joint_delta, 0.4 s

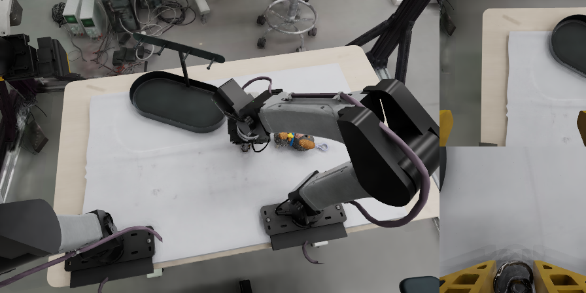R joints 32 79 34 -30 18 38, 235 -142 25, 38 -12 -92, -16 -98 7, 26. L joints 12 77 98 -84 6 11, 274 273 309, 47 1 -88, 0 -100 -1, 94. Camera -124 -2 696, 44 -8 -89, -17 -99 0

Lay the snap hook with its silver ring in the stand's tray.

R623489692329582641488
